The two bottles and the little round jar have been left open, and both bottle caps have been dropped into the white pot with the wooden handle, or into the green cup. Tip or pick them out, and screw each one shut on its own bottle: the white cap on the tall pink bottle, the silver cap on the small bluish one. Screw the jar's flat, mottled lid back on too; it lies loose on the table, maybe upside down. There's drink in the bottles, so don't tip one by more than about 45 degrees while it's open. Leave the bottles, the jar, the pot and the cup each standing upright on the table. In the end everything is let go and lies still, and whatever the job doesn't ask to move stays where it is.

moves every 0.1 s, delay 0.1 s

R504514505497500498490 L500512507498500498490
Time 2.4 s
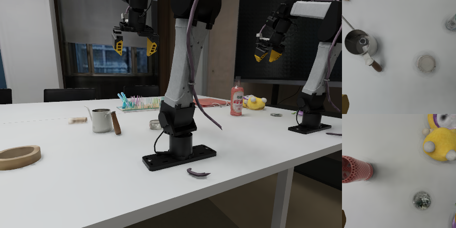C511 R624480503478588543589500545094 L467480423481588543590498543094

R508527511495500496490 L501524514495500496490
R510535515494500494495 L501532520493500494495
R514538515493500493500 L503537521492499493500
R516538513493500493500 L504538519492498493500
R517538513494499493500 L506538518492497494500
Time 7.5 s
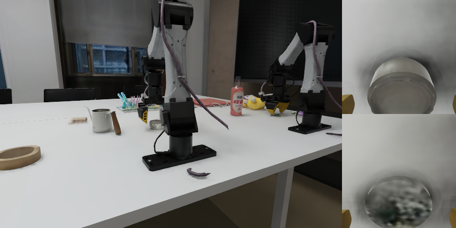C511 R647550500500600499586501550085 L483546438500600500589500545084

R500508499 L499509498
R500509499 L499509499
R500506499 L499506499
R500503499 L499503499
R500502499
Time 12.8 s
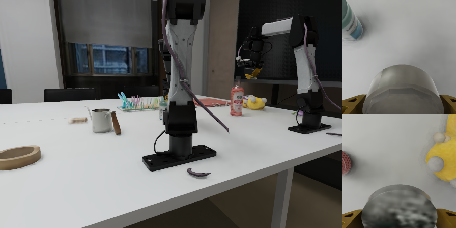C511 R615502522494598518572492569059 L508524456517586549598483495059

R464491499502496503490 L523475503512512497490
R464491497502496503490 L523475501512512497490
R461489495503496504490 L525473500513513497490
R452490493503494504490 L528470500515514497490
R462491494502496503490 L524473500512512497490
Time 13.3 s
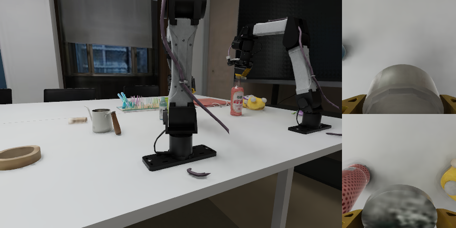C511 R600502522490598519565492576059 L515518457525578557597483480059

R463491494502497504490 L524473498512512497490
R461491491502497504490 L524472498513513497490
R454490488502495504490 L527469497515514497490
R463491489502496504490 L523472496512512497490
R465492487501496504490 L524473494512513497490
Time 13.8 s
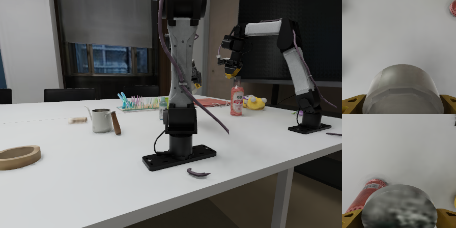C511 R583502518486597519557492582059 L523511458535569564593486465059

R462491485501496504490 L525472494513513498490
R455491483502495505490 L528469492515515498490
R464493484501496504490 L523472493512512498490
R466493483501497504490 L522473491512512497490
R463491482501496505490 L523472490513513497490
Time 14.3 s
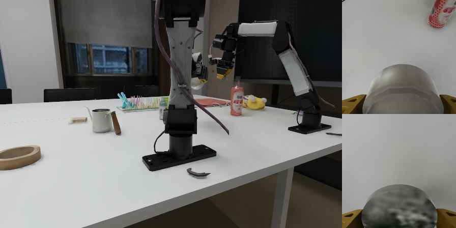C511 R570502514483597518552493585059 L529505457543560568588490453059

R457491477501495505490 L526468488515515497490
R465492480501496504490 L522472489513513498490
R467493478501497504490 L522473488513513498490
R466493476500496504490 L523473486513513498490
R461493472500495505490 L525469484514514498490
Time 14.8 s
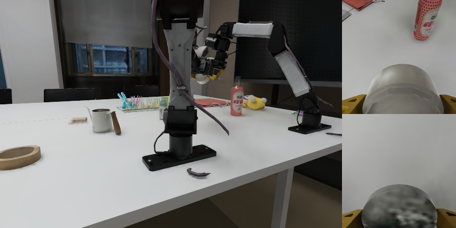C511 R557502506478596518545494589059 L536498455552550569581497442059

R469493477500496504490 L521472486512512498490
R471494475500497504490 L520472485513512498490
R469493472500497505490 L521473483513513498490
R464493467500495505490 L523471481515515498490
R469493473500496505490 L519474483513513498490
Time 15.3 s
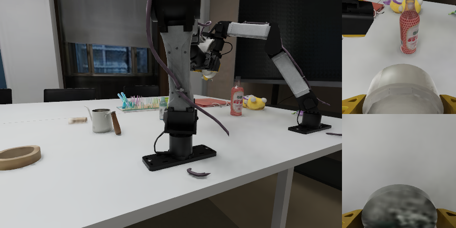C511 R545503496475596516538495593059 L543491451561539569574505432059

R473500473499497503490 L519474481513513498490
R475505470498497502490 L521472478514514498490
R472508467498496501490 L523469476515515498490
R476517465497496499490 L522469474516515498490
R481524467496497497490 L520471473516515498490
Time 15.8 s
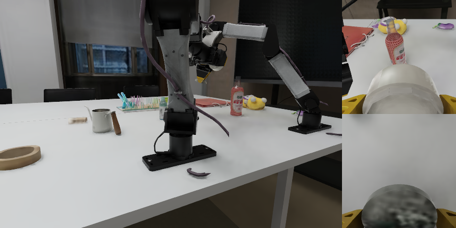C511 R535508486475596512531496595059 L549483446570528566564515425059

R487529468496497495490 L519472472516514498490
R491524475496498496490 L515477477512512498490
R493527474496498495490 L515477476512512498490
R494528472496498495490 L515477475513512498490
R495532466496497493490 L516474471515513498490
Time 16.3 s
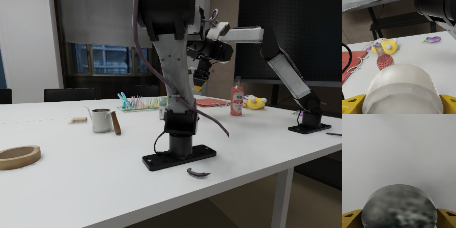C511 R533517478480598508527498596059 L553477440577519561556525421059

R495525471496498495490 L513477475513511499490
R497526471497498495490 L512478474513511499490
R499527471497498494490 L512479473514512498490
R501531466497498493490 L513476469515513498490
R499523471497498495490 L510480473512511499490
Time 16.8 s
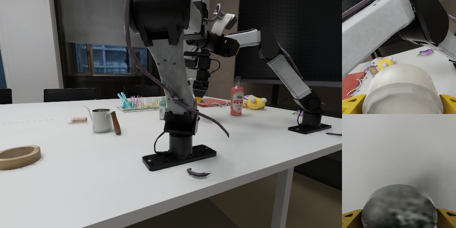C511 R533531467489599503521499598059 L558470432585507553547537420059

R502525471497498494490 L508484477510509499490
R504527471498498494490 L506486481509508499490
R506530469498498493490 L506487482508507499490
R505524472498498494490 L505488484506506499490
R503521478498499496490 L503490486505505499490
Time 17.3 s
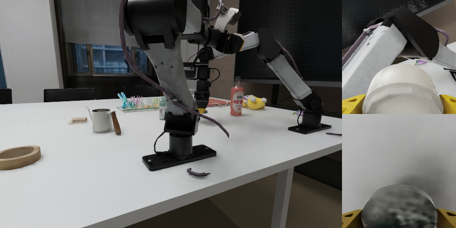C511 R535541458497600500517500598059 L560467428588503548542543420059

R502518483499500497490 L502491488504504499490
R503516485499500497490 L502491489504504499490
R501516487 L502491490504504499490
R500514490 L502491490504504499490
R499512491 L502492490504503499490
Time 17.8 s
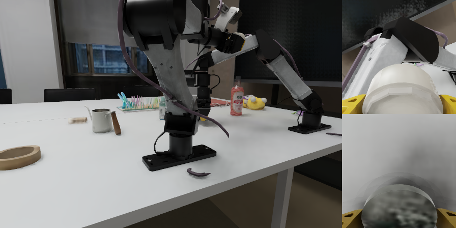C511 R536548455501600500516500599059 L560467427588503547541544420059

R500510492 L502492491503503499490
R499510492 L502492491503503499490
R499510492 L501491491503503499490
R500508492 L501491491504503499490
R500507492 L501491491504503499490
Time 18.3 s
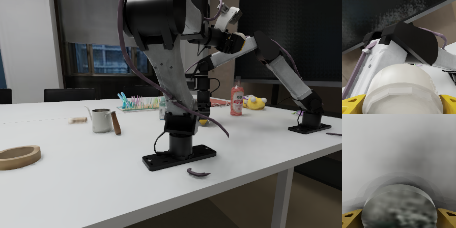C511 R536551455501600500516500599059 L560467427588503547541544420059

R499506492 L501491491503503499490
R499505492 L501492491503503499490
R499504492 L501492491503503499490
R499503492 L501492491503503499490
R499502492 L501492491503503499490
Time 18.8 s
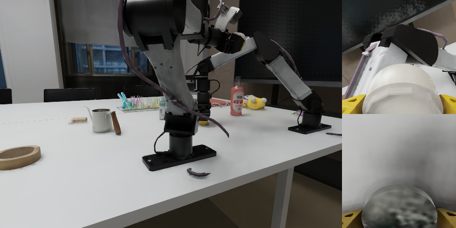C511 R536552455501600500516500599059 L560467427588503547541544420059

R499502492 L501492491503503499490
R499502492 L501493492503503499490
R499502492 L501495495
R499502492 L501497497
R499502492 L501498499
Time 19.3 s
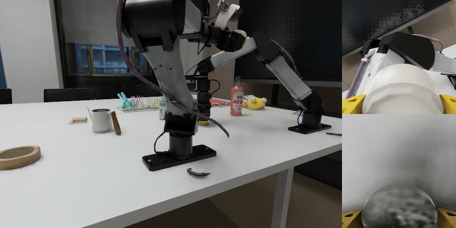C511 R536552455501600500517499599059 L561465425590501545539545420059

R499502493 L501498499
R499502494 L501498499
R499502494 L501498499
R499502494
R499502494
R499502494
R499502494
R499502494
R499502494
R499502494
R499502494499499500535
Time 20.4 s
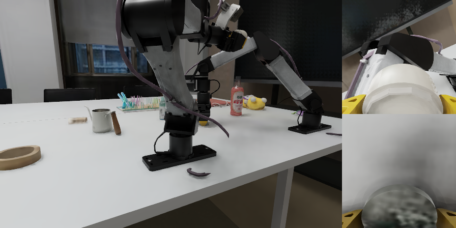C511 R536552454501600501517499598059 L561465425590501544539545420059

R499502494499499500535
R500503494499499500521
R501503496
R501503496
R501503496
R501496496
R501490496
R501475497
R499460498498499502500
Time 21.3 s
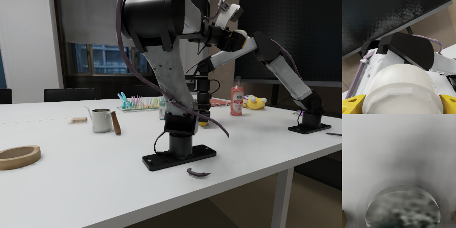C511 R537552453503600500517499599093 L561465425590501544539545420059

R490445505498496511500
R487435511497492519500
R490424514498488525500
R494416520498486528500
R501420521500485528500
